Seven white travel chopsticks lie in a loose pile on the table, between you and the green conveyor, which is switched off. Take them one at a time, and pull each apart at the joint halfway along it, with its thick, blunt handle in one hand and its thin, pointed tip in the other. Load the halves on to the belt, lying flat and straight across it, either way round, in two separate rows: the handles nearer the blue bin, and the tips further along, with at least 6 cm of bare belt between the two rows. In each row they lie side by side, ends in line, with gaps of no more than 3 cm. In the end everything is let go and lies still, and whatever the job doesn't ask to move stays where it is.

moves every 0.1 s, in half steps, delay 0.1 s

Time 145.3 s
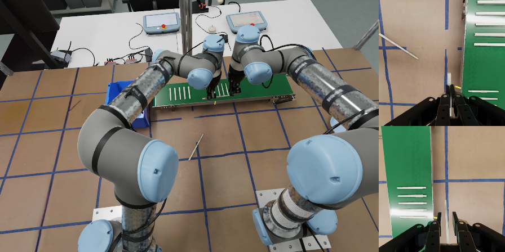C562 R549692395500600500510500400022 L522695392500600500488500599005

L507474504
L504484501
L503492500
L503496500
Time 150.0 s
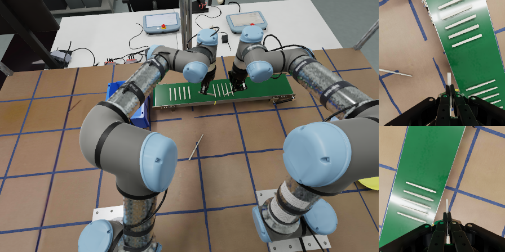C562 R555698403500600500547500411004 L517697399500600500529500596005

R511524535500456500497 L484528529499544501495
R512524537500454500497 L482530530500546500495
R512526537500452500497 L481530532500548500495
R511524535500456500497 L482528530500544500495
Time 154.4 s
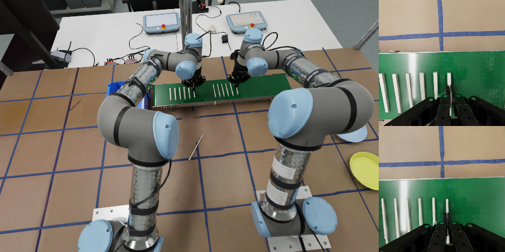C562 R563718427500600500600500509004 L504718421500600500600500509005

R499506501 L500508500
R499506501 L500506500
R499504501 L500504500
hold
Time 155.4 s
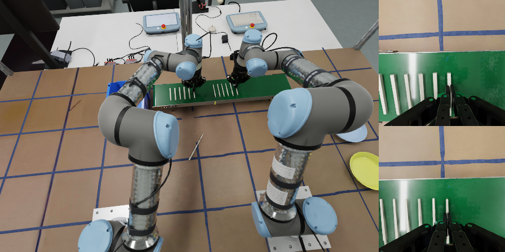C562 R563719427500600500600500509004 L504719421500600500600500509005

R500498500500500500511 L500498500501500501511
R501500499500500500511 L500498500501500501511
R501500499500500500511 L500498500501500501511
R500484497500502500500 L500482497500498500507
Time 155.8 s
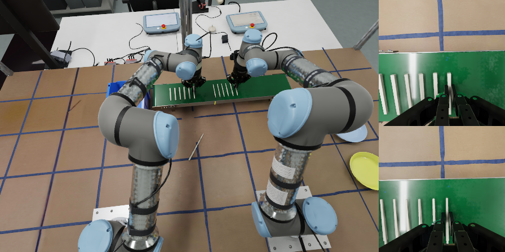C562 R563719427500600500600500509016 L503719421500600500600500509018

R501468496500504500500 L501466496500496500500
R497456483500520500500 L501458482500480500500
R494446475500538500500 L502452469500464500500
R492446465500552500500 L502454458500448500500
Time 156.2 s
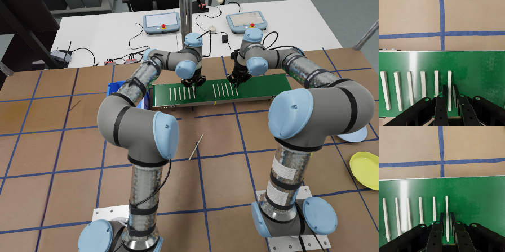C562 R563716426500600500600500505015 L503715420500600500599500514016

R489448456500562500500 L500460448500438500500
R488452452500566500500 L499462443500434500500
R486452451500568500500 L500462442500432500500
R488454449500570500500 L500462442500430500500
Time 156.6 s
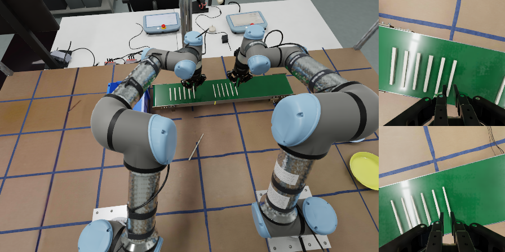C562 R562710422500600500598500482015 L503711415499600500594500535016

R488454449500570500500 L500462442500430500500
R488454449500570500500 L499464441500430500500
R488454449500570500500 L499464441501430499500
R488454449500570500500 L499464441501430499500
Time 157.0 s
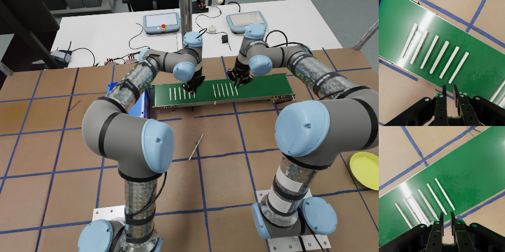C562 R560704415500600500588500452015 L503706407499600500577501564016

R488454449500570500500 L500464442501430499500
R488454449500570500500 L500464442499430499500
R488454449500570500500 L500464442499430499500
R488454449500570500500 L500464442499430499500
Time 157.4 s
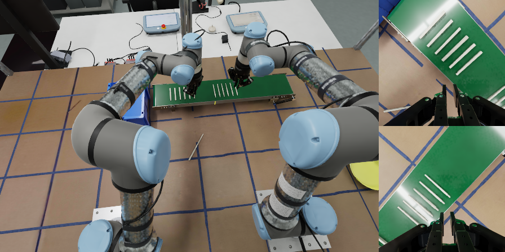C562 R559699410500600500572500431015 L503703401500600500558500581016

R488454449500570500500 L499464441500430500500
R488454449500570500500 L499464441500430500500
R488454449500572500500 L499464441500428500500
R488454449500572500500 L497464442500428500500
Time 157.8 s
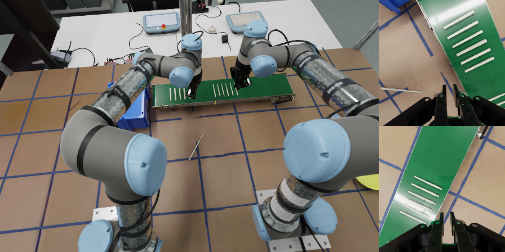C562 R558693405500600500549500413015 L502698394500600500532500595016

R488454449500572500500 L497464442500428500500
R491458455500562500500 L499468449500438500500
R491464461500552500500 L499472455500448500500
R494476472500536500500 L499480469500464500500
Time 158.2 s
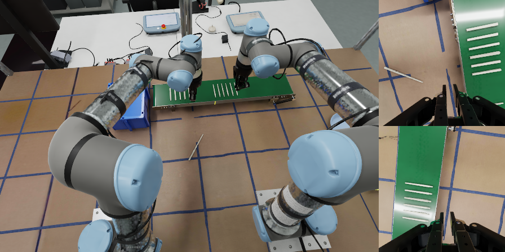C562 R556687398500600500519500402015 L502694387500600500501500600016

R495486482500522500500 L501488479500478500500
R497492489500512500500 L501494487500488500500
R498496493500506500500 L501498493500494500500
R500498497 L501498496
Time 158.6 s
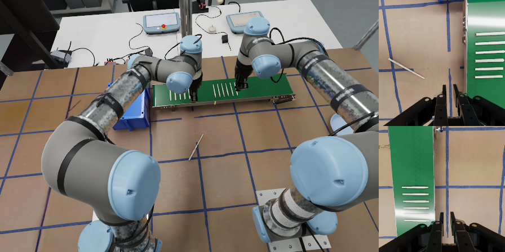C562 R556686396500600500510500401015 L502692385500600500492500600016

hold
hold
hold
hold
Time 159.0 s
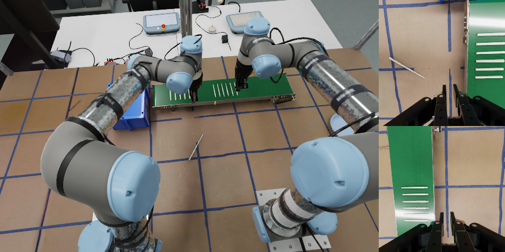C562 R556685396500600500509500400015 L502692385500600500491500600016

hold
L500504497500498500500
L501514490500492500500
L504528476500484500500
L508546460500472500500
L509562442500462500500
L508578425500450500500
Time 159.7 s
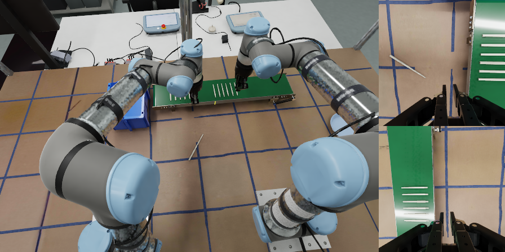C562 R556685396500600500510500400015 L503696381500600500483500599016

L508592408500442500500
L506602392499434501500
L503608378499428501500
L500612367499426501500
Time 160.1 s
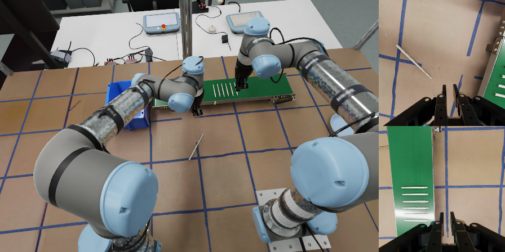C562 R556685396500600500510500400015 L504705372499600500463500593016

L496610360500424500500
L490608355500424500500
L486600356500426500500
L482592360500430500500
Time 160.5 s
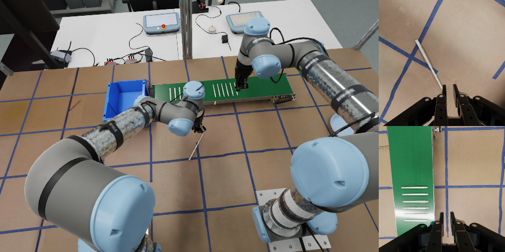C562 R556685396500600500510500400015 L504718355499600499436500577016

L480580370500436500500
L481568384500444500500
L483554406500454500500
L486540431500466500500
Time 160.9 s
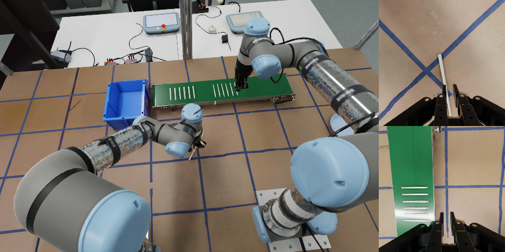C562 R556685396500600500510500400015 L501729338500600499416500555016

L491526455500478500500
L494514475500488500500
L496508487
L497504494
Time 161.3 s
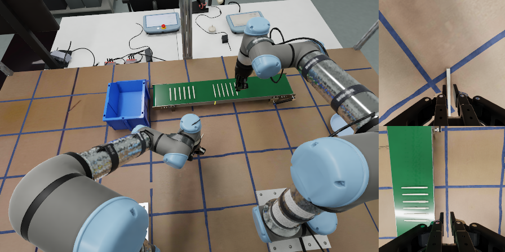C562 R556685396500600500510500400015 L500732333500600499412500547016

hold
hold
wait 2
R500500500500500500507 L501504501
R500500500500500500507 L500508500
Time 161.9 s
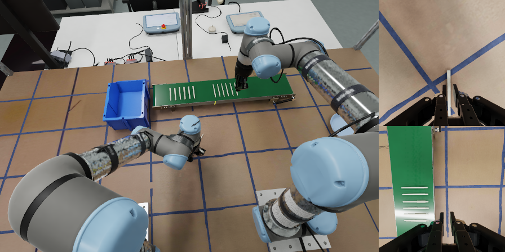C562 R556685396500600500510500400015 L500733332500600499412500547016

R500500500500500500507 L500512500
R500500500500500500507 L500516500
L500516500
L500516500
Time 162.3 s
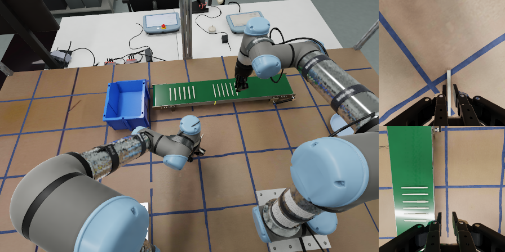C562 R556685396500600500510500400022 L500734332500600499411500547016

L500516500
L500514500
L499514499
L499512499
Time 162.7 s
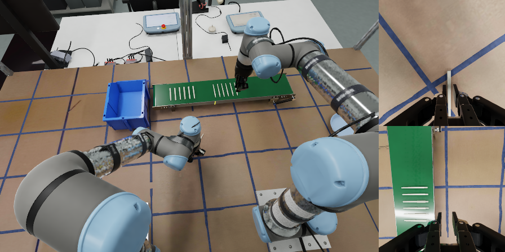C562 R556685396500600500510500400022 L500735332500600499411500547016

L499512499
L500510500
L500510500
L500510500
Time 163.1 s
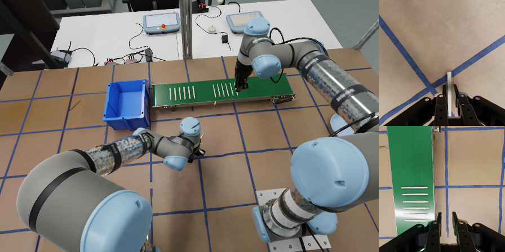C562 R556685396500600500510500400022 L500736332500600499411500547016

L500510500
L499512499
L499512499
L499512499
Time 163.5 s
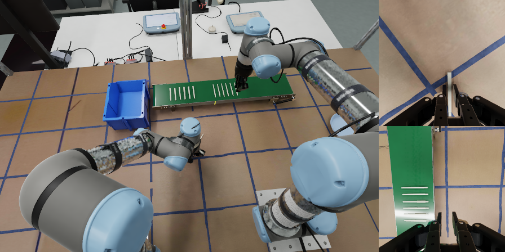C562 R556685396500600500510500400022 L500737332500600499411500547016

L500510500
L500506500
L500504500
hold
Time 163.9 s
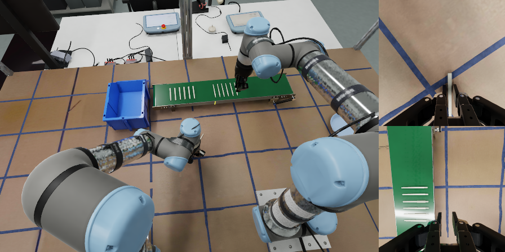C562 R556685396500600500510500400022 L500738332500600499411500547016

hold
L500502500500500500484
L500502500500500500484
L499502501500500500484
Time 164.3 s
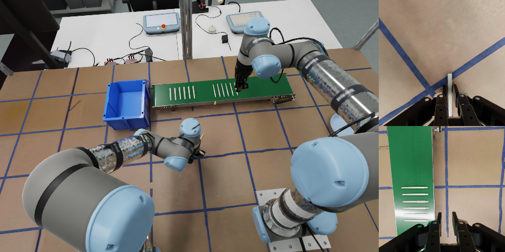C562 R556685396500600500510500400022 L500738332500600499411500547016

hold
L500500500500500500492
L500500500500500500494
L500478500500500500494
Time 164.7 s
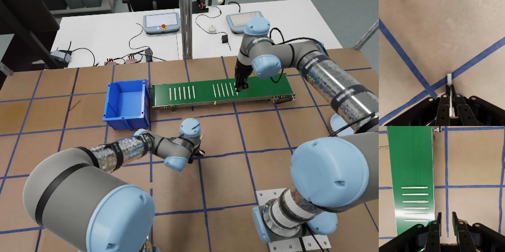C562 R556685396500600500510500400022 L500739332500600499412500547006

L500456503500502500494
L504446513500506500494
L510442524501510501494
L529430559501526501494
L544418590503542500494
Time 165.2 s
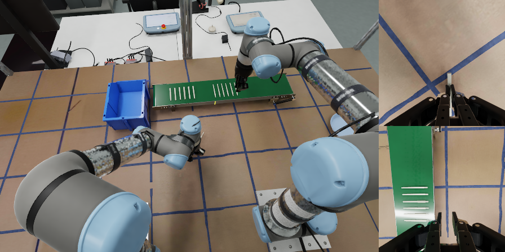C562 R556685396500600500510500400022 L500733334499600499413500549006

L560404616501554499494
L568398632501564499494
L554420605500550500494
L557418608500552500494
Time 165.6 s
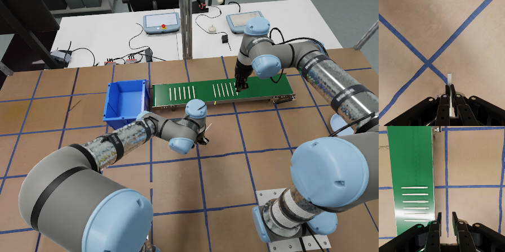C562 R556685396500600500510500400022 L507722348500600500426500567006

L559414612500554500494
L566406625500560500494
L571398634500566500494
L556420606500552500494
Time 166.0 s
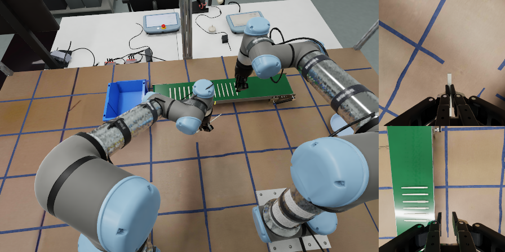C562 R556685396500600500510500400022 L514712362499600500443500582006

L557418608500554500494
L559416612500554500494
L566408625499560499494
L572400636499564499494
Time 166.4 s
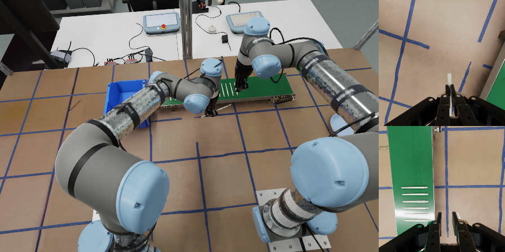C562 R556685396500600500510500400022 L521702376499600500463500593006

L556420606499552499494
L546432585500542500494
L535444564500534500494
L525444546500524500494
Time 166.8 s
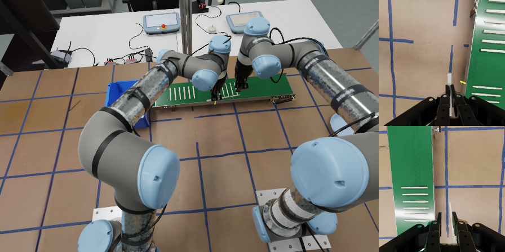C562 R556685396500600500510500400022 L528692389500600500484500599006

L519442532500516500494
L513450518500510500494
L509460508
L506474503
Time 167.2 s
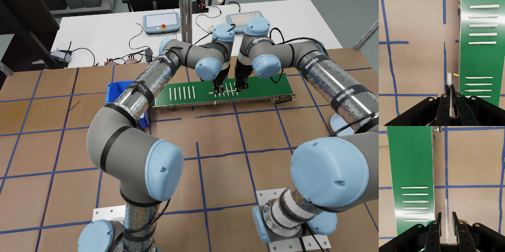C562 R556685396500600500510500400022 L529686393500600500490500600006

L503484500
L503492500
L503496497
L503498497
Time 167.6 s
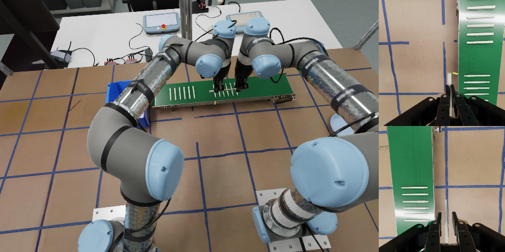C562 R556685396500600500510500400022 L530685393500600500491500600006

L503498497
hold
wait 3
R500500500500500500478
R500500500500500500478
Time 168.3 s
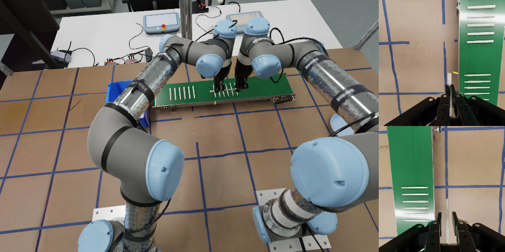C562 R556685396500600500510500400022 L530684393499600500491500600006

R500500500500500500478
hold
R500500500500500500490
hold
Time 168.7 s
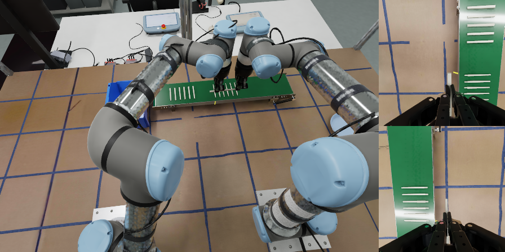C562 R556685396500600500510500400004 L530684393499600500491500600006

R501500499 L497500500
R503500500 L494500500
R506500500 L493500502
R508500500 L492500500
R508500500 L492500500
R508500500 L492500500
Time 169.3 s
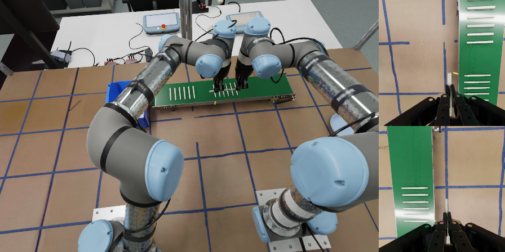C562 R556686396500600500510500400004 L529684393500600500491500600006

R508498500 L492502500
R508498500 L490502499
R508498500 L490502499
R508498500 L490502499
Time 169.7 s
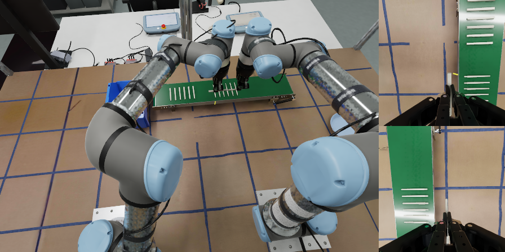C562 R557686396501600500510500400004 L528684393500600500491500600006

R508498500 L492502500
R506498500 L493502502
R504498501 L494502500
L497502500
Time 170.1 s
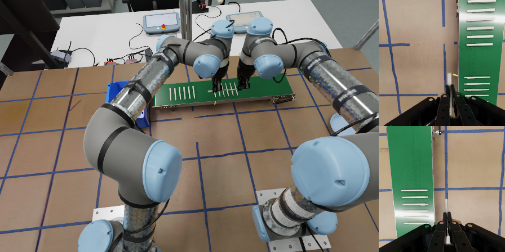C562 R558686396501600500510500400004 L528684393500600500491500600006

hold
hold
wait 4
R502508507500488500497 L496508507500512500494
R505516515500476500497 L490516516500524500494
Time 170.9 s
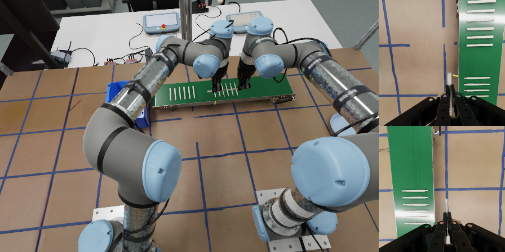C562 R558685396500600500510500400004 L527684393500600500491500600006

R507522521500468500497 L488522521500532500494
R509530528500460500497 L485530527500540500494
R512534531500456500497 L482534530500544500494
R511534532500456500497 L484532531500544500494
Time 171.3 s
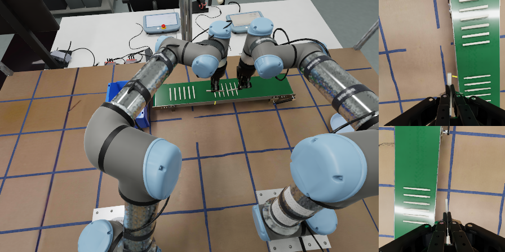C562 R559688399500600501524500403004 L526687395500600500505500600006

R512534534500454500497 L482534533500546500494
R512534534500452500497 L482534533500546500494
R512532534500454500497 L484534531500546500494
R512532534500454500497 L482534533500546500494
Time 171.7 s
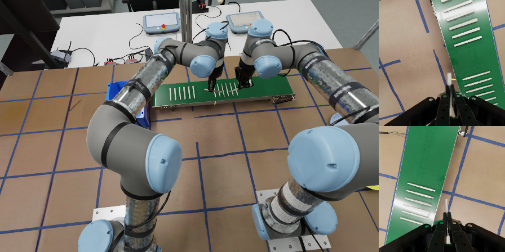C562 R561692403500600501542501409004 L524691399500600500524500597006

R512534534499452499497 L482534533500548500494
R512532534499454499497 L482532533500546500494
R512534534499454499496 L482534533500548500494
R511534535500454500497 L482534533500548500494
